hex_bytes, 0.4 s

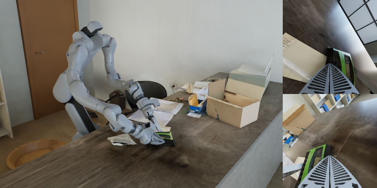R 125 814 1396, 73 57 38, 4 52 -85, 0. L 119 810 1528, 50 69 -52, 4 -62 -78, 0. Camera 856, 0 34 94, 100 0 0

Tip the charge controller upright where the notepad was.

84677A7BD800800800FFF8077EB7E9800800800FFF
